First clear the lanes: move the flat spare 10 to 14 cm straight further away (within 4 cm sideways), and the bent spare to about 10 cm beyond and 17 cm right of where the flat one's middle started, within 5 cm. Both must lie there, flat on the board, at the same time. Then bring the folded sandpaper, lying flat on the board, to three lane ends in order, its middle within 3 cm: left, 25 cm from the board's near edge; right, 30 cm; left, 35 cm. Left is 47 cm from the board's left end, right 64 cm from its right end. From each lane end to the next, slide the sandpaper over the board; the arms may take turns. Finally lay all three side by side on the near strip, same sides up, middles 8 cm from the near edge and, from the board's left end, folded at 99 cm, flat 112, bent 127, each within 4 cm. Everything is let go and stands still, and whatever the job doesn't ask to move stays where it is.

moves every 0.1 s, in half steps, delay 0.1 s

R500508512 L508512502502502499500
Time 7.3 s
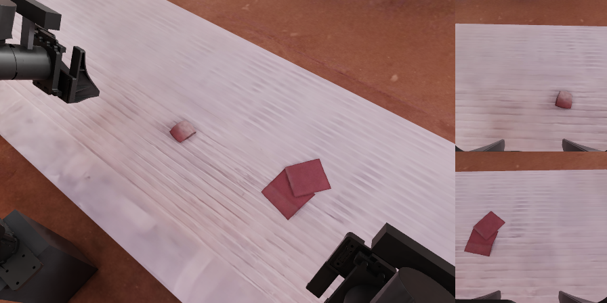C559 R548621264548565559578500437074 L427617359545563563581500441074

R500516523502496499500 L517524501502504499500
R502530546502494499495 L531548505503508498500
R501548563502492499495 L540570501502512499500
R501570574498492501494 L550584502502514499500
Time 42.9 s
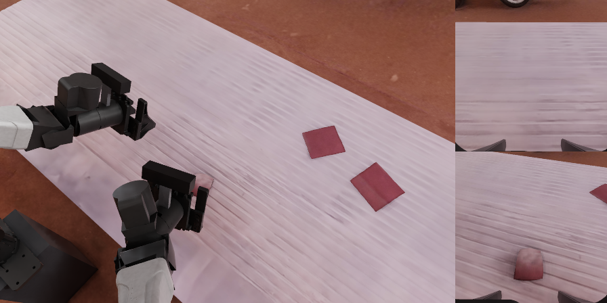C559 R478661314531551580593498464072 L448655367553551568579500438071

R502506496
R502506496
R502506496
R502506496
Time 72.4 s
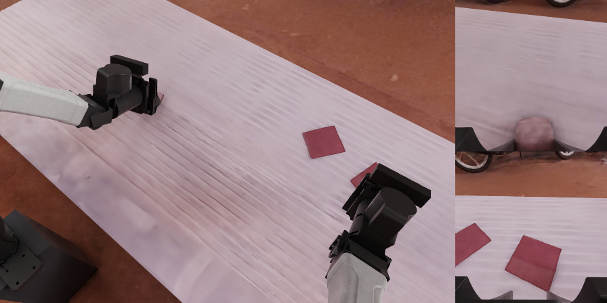C559 R580660313553543573581500441043 L443673399530550581593502464047

L425518546493498507500
L427518549493496507500
L431516552494496506500
L434516552494498506500
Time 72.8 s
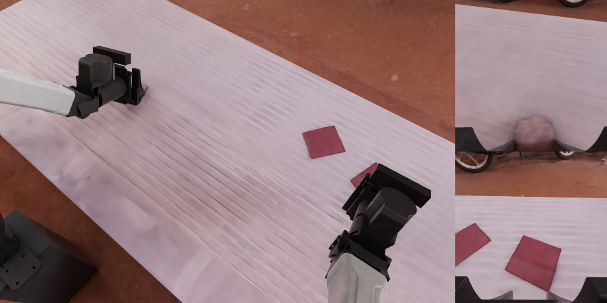C559 R580660313553543573581500441043 L430673408526550583595502469047

L435516551493498504500
L434516552493498504500
L434516552493498504500
L434516552493498504500
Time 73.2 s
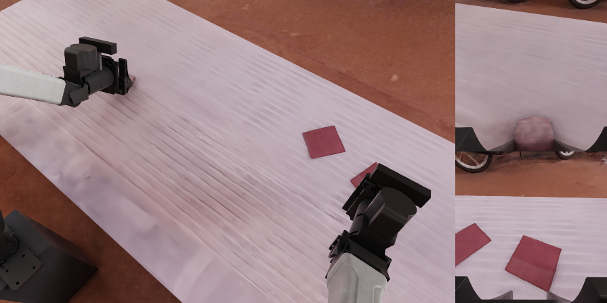C559 R580660313553543573581500441043 L419673417523550584596503472047

L436516553492498502500
L435516551492498502500
L435516551490496504500
L434518550490496504500
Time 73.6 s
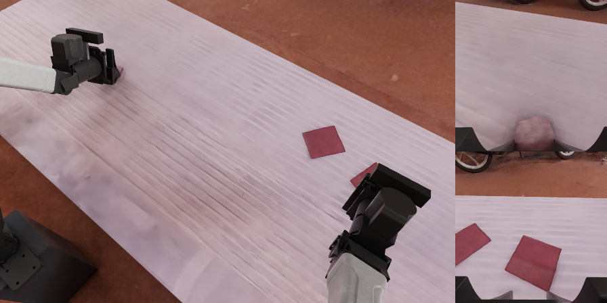C559 R580660313553543573581500441043 L408673427520550585597503476047

L435518551492498502500
L434518550492498502500
L438518545492498502500
L456518532492498502500
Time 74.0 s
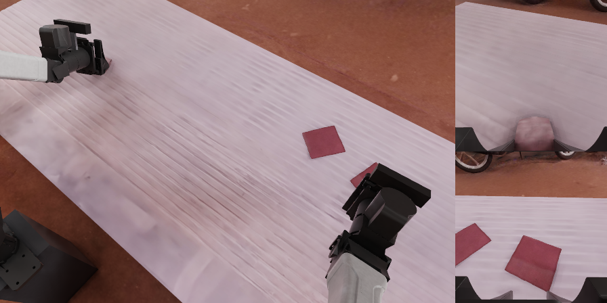C559 R580660313553543573581500441043 L397673436516550585598503480047

L465518524491500501500
L472518519491502501500
L473518521491502501500
L471518518491502501500
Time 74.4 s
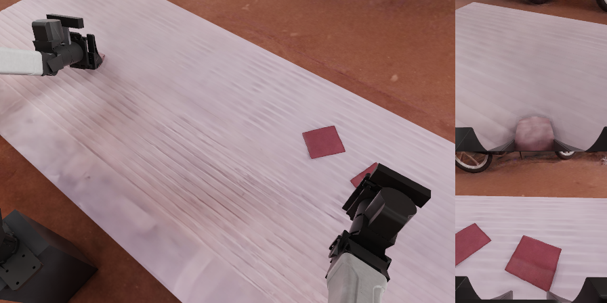C559 R580660313553543573581500441043 L391673442515550585598503481047

L477518512491502501500
L481516507493502500500
L485514507492502498500
L486512508492504498500
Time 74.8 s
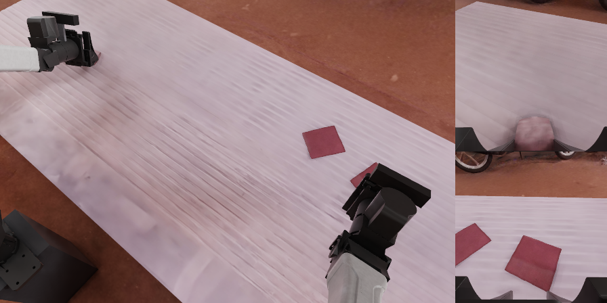C559 R580660313553543573581500441043 L388673444515550585598503481047

L483510510493504500500
L483510510493502500500
L487510506493502500500
L492512502495502499500
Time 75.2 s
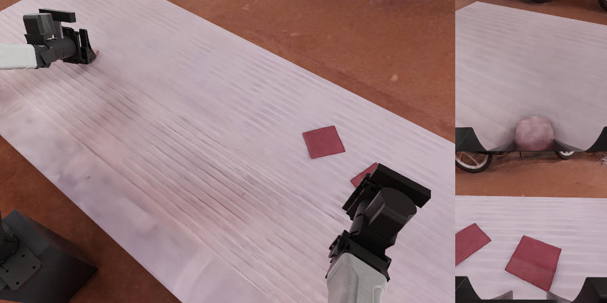C559 R580660313553543573581500441043 L386672446516551585598502480047

L497514499495502499500
L497516499495502499500
L497516499493502500500
L495516499
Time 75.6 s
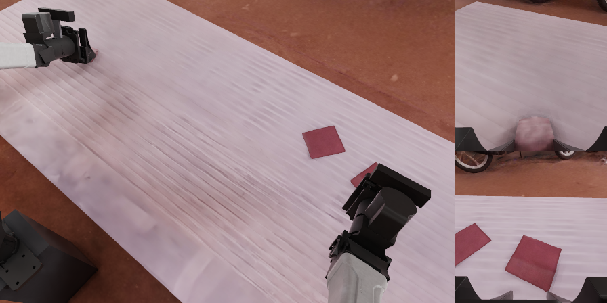C559 R580660313553543573581500441043 L386672446517551584598501479047

L495514499
L496508498
L496506498
L498506497
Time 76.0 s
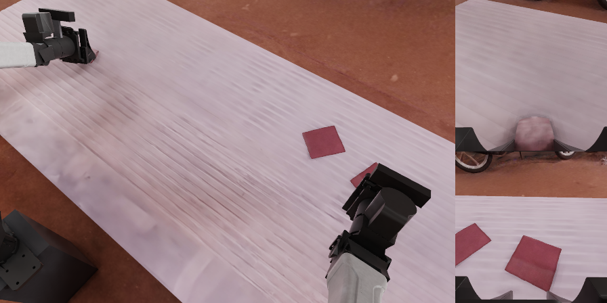C559 R580660313553543573581500441043 L385673446518552583598500479047

L499506498
L499506498
L499506498
L499506498
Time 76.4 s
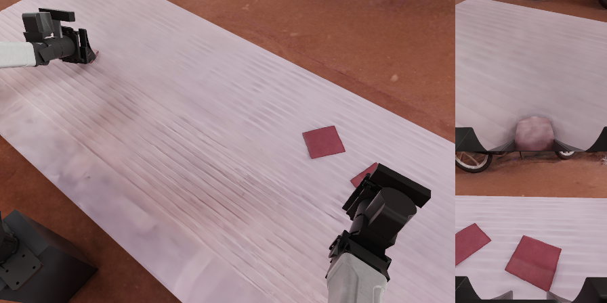C559 R580660313553543573581500441043 L385673446518553583598500478047

L499506498
L499506498
L499504498
L499504498
L499504498
L499504498
L499504498
L499504498
L499504498
L499504498
L499504498
L499504498
R507502507 L505502485
R515502517 L511502472
R533506534 L521484450500502500500
R548510552 L532466429497506499500
R554526558 L534454418496506500500
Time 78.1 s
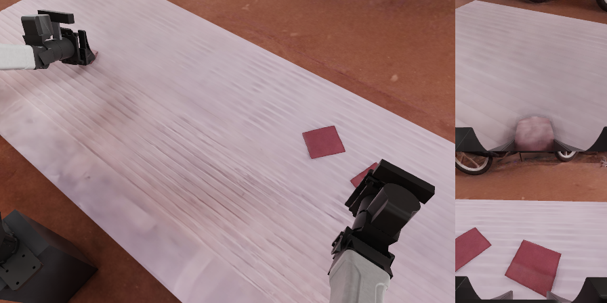C559 R583656316554541574581500441043 L385673444518552584598501479047

R553550557495502503500 L544436422497510499500
R552564555491502505500 L550418428502512499500
R553564557491500505500 L549402435506514499500
R549570550491500505500 L551398438512516497500
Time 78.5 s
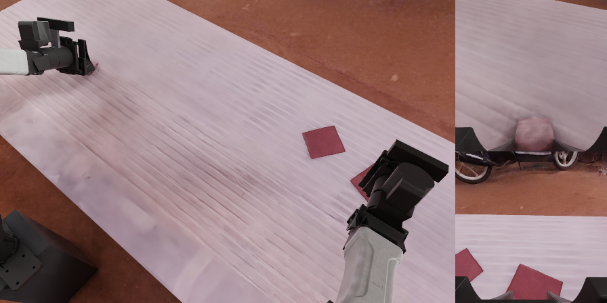C559 R592656326555538574580500441043 L389672430519559579597500476047

R543576539491500505500 L555402436517516497500
R537584534490500506500 L557414432517518497500
R522596521490500506500 L562430429517520497500
R511602510490500506500 L562436432518520496500
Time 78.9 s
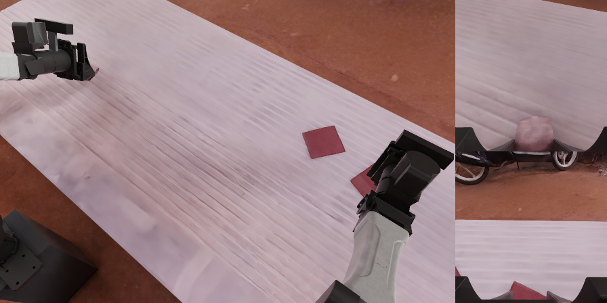C559 R599660334555538574580500440043 L394666418524560577596500471047

R502604499491500505500 L560438433518518496500
R503598501493500504500 L560436437523518495500
R501594502 L562432441525518494500
R503596501 L561432442526518493500
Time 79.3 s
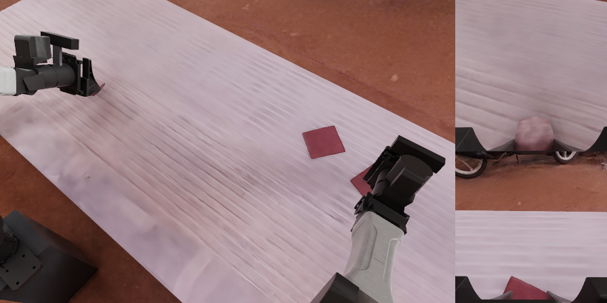C559 R600668334555541573580500440043 L401667404529562573593499464047

R487582489495498503500 L559434443524516493500
R472568482495496503500 L559434443524516493500
R461552475495496503500 L556438442524514493500
R440544464491492505500 L555442441524514493500
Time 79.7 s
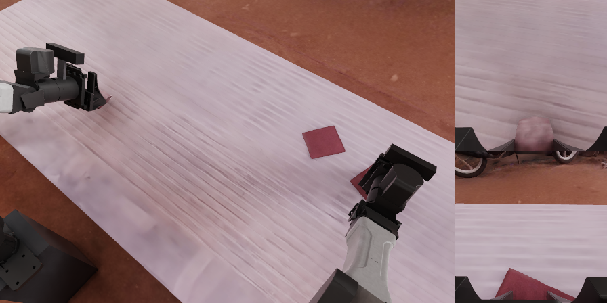C559 R599673333555539574580500440043 L409666391535562570590499456047

R422546454488490507500 L554446439523512491500
R415546449486490508500 L554448439520510490500
R408550453486488508500 L554446439519510489500
R403552456486486508500 L554448439519510489500
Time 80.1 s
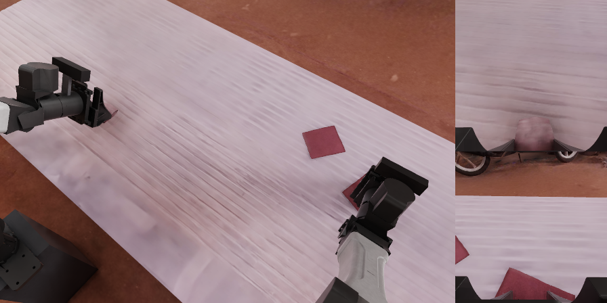C559 R591673325554540574581500441043 L416665378541561568586501448047

R401554457486486508500 L553452437519510489500
R399556454486484508500 L551458434516508488500
R398560452485484509500 L550460432516508488500
R398562452485484509500 L548460433513508487500
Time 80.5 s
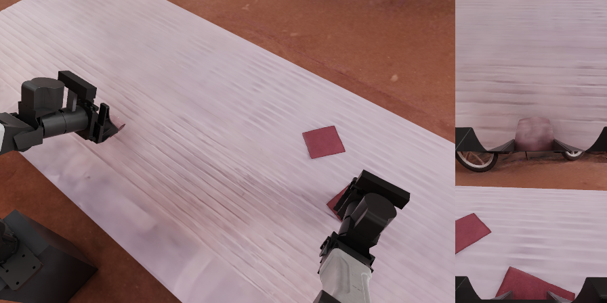C559 R579673318550541576583500445043 L423664366546560566581502442047

R397562450483484510500 L548460433513508487500
R395562447481484511500 L549464430512506488500
R396562444481484511500 L545470428510506489500
R396562444480486513500 L542474427507506489500
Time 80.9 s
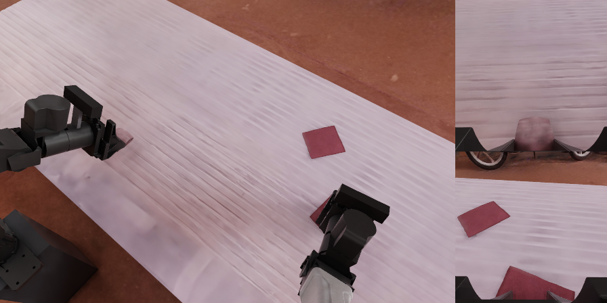C559 R567673311547541578586500449043 L431663354551558564577503436047

R397562443480486513500 L538476428507504489500
R396562441478486511500 L540476427506504487500
R396562437478486511500 L541476426506504487500
R398562436477488512500 L541476428506504487500
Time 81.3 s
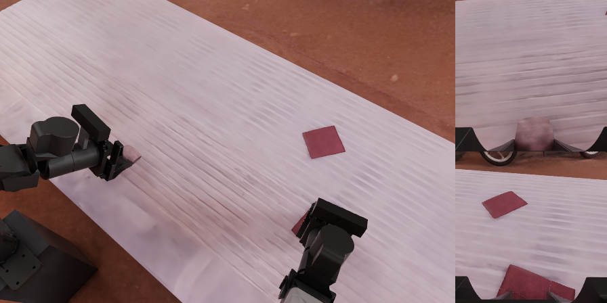C559 R554673304542542580589500454043 L438663341556557560571504430047

R399562435477488512500 L541476428506504487500
R400562432477488512500 L541476428503504486500
R402560428475490513500 L541476428503502486500
R402560428475490513500 L540478431502502485500
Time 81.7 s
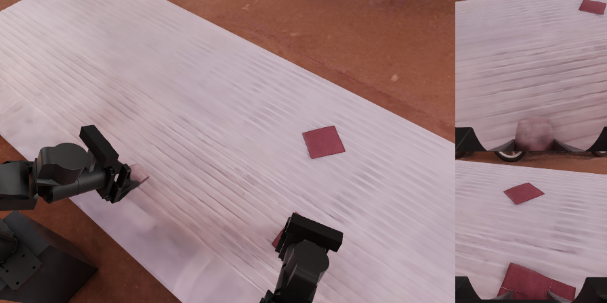C559 R542673297537544582591499459043 L445664327560557556566505425047

R404560427475490513500 L543480432502502485500
R406560426475492513500 L530490449502500485500
R406560426474492511500 L520496464501496483500
R407560425474492511500 L508498483500494481500
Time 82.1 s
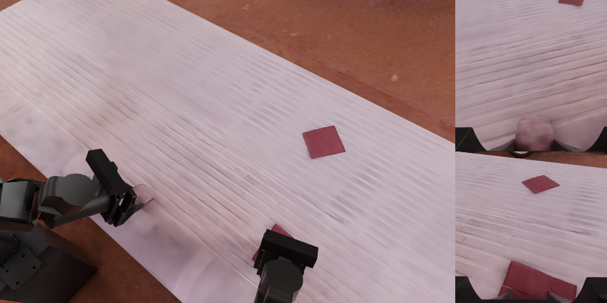C559 R529673289532545583593499464043 L448666316561558553562507422047

R408560423474492511500 L502504492500494481500
R409556420472494512500 L500502493500496481500
R411552419471494511500 L505496490501498478500
R412550418471494511500 L510490489500500477500
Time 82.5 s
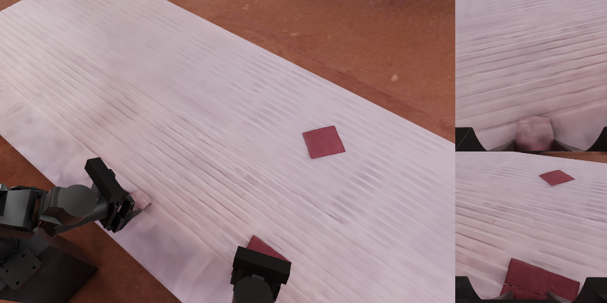C559 R516673282527547584595499470043 L445671315559559555564508423047

R417548417470496509500 L510488489500500477500
R427546423472498508500 L511486491498500478500
R436542426473498505500 L508488490500500481500
R460536438474502504500 L509484492500500484500
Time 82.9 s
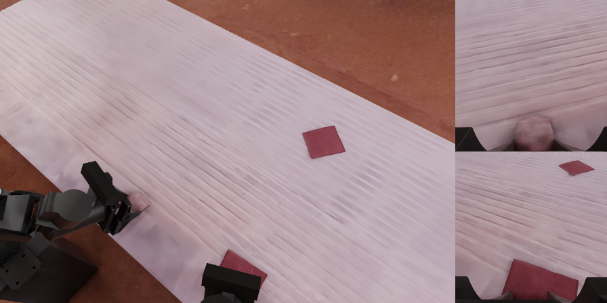C559 R502673274520551584597500476043 L444673315561557556564506424047

R475530447476504503500 L509480492498502485500
R492518460479506501500 L509474492499502487528
R498506471482504502500 L509466492499502487528
R501496478486504499500 L510454489499502487519
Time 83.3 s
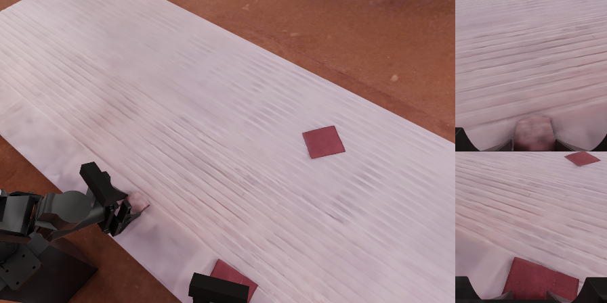C559 R498673270519554582597501477043 L444673315561556556565506424055

R500486488488502500500 L512442488498502485500
R501466497493502500500 L509422485498502485500
R498452501495502499500 L508406483497502483500
R500434504 L495398484496500486500
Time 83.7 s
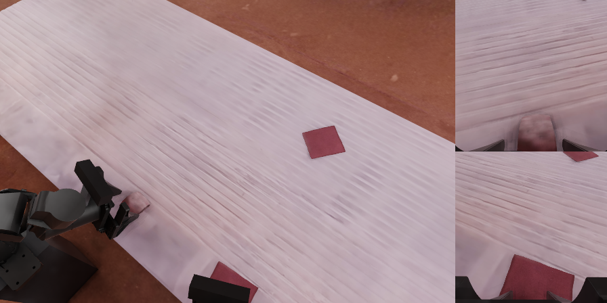C559 R498670267520558579597500476043 L443668314561556556564506424074

R503426505495502499500 L480402486495500491500
R518436517495504499500 L458416493491500501500
R532450530495504499500 L443430495488500507500
R544478546496504498500 L434440496485502509500
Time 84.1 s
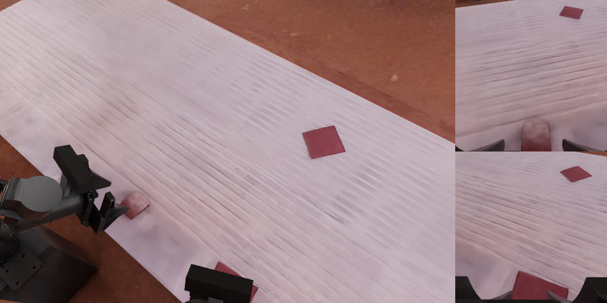C559 R498657270520555581597501476043 L441656313562555555564504424074

R549496557495502496500 L429446499482502513500
R546504568500498496500 L439454495483504510500
R547492581509498495500 L450460491486508508500
R550480594516496495500 L470474485489510502500
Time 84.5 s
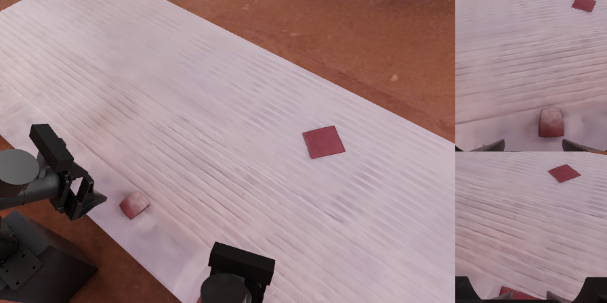C559 R508657276525558577595500470043 L430647315555565553567504426074

R552472600520496495500 L486480485493510497500
R553472601520498495500 L499480487498508492500
R552474600519498493500 L508474490500506488500
R552476597519498493500 L513470494501506486500
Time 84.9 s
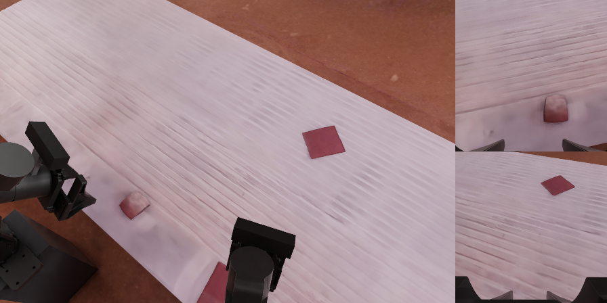C559 R515657286527555579595500468043 L425648314551570549565505425074

R556480595519498493500 L516468495501506483500
R557482594518500491500 L516470495501504483500
R557484594516500492500 L512478497502502487500
R557484594516500492500 L512488500500502493500
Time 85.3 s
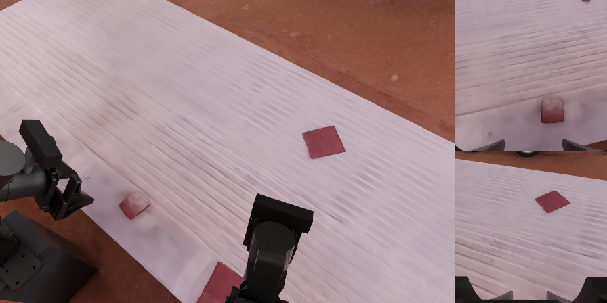C559 R525655299529549582594500466043 L426645313555568548564503423074

R559486593516500492500 L508496502
R558488591515500493500 L505498501
R557492589515500493500
R556496588513500494500
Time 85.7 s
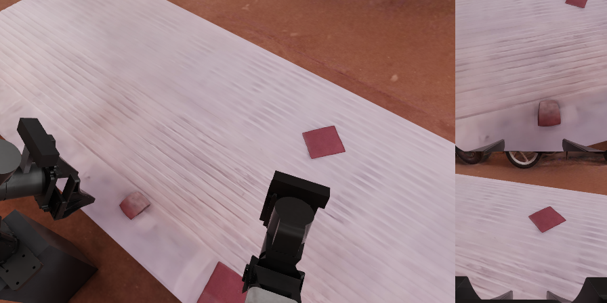C559 R534654311532543585594501465043 L427644313557567548563501423074

R558498587513502494500
R559500586512502493500
R561502585512502493500
R560504583510502494500
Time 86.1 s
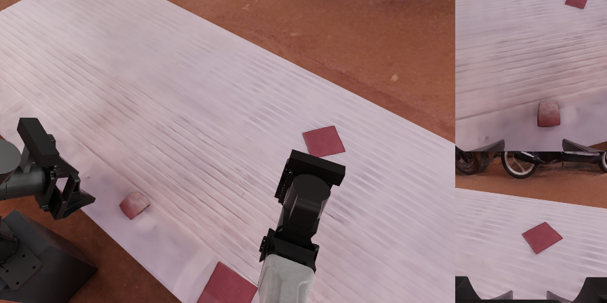C559 R543652323534537586593501463043 L427644313558566548563501423074

R557506578510502494500
R541510559507500496500
R533520550505500497500
R529528543504500495500
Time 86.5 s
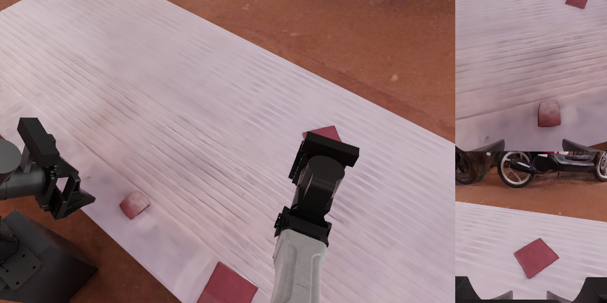C559 R551651333536532587592501461043 L427644313557567548563501423074

R529532543
R527532540
R522528531502500496500
R517526525
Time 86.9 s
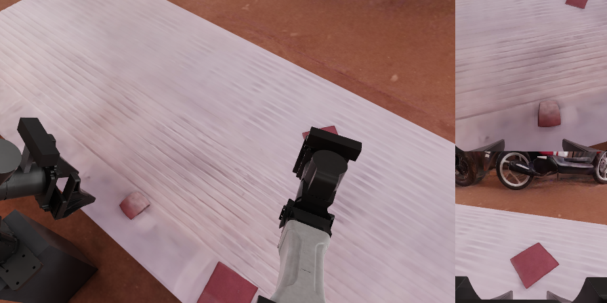C559 R554653338537531588592501461043 L427644313557567548563501423074

R511532519
R510536517
R510540517
R510540517
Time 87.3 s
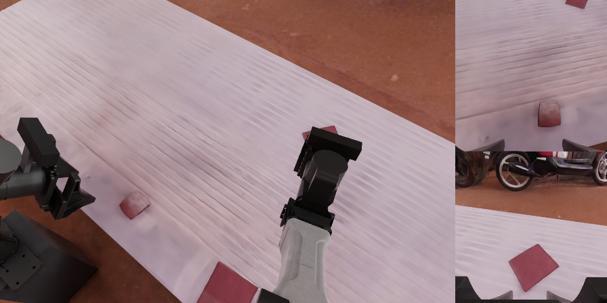C559 R555654339537530588592501461043 L427644313557567548563501423074

R509538515
R509532515
R508526514
R508524514
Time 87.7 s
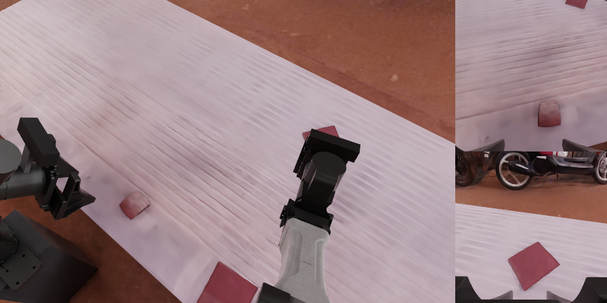C559 R555657339537530588592501461043 L427644313557567548563501423074

R508522514
R507524512
R507524512
R505522509
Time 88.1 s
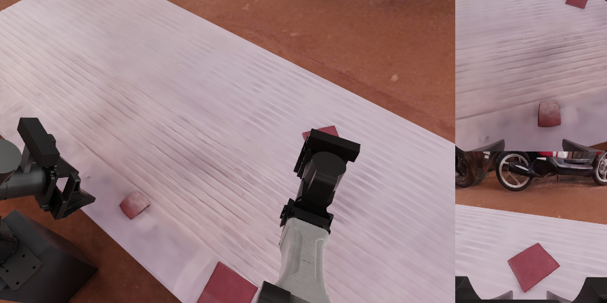C559 R555657340538529588592500461043 L427644313557567548563501423074

R503514505
R503500505
R503490505
R502490503
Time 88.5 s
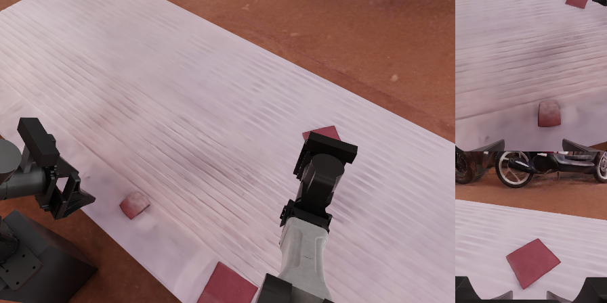C559 R556660341537530588592500461043 L427644313557567548563501423074

hold
R499504498
R498504497
R498504497
R498504497
R498504497
R499504498
R498504497
R498504497
R499504498
R499504498
R499504498
R499504498
R499504498
R504506507
R509506518
R521508539
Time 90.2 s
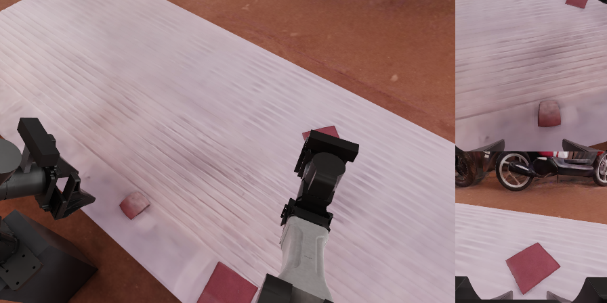C559 R556659341537529588592500461043 L427644313557567548563501423074

R529510555
R538512566501502502500
R540518569
R541522571
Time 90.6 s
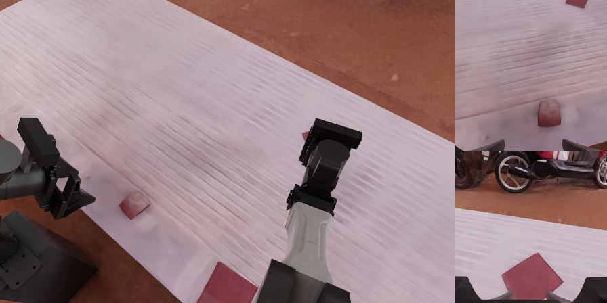C559 R561660351538527589592500461043 L427644313557567548563501423074

R541524571
R537532564
R534540559495500503500
R523558538493500504500
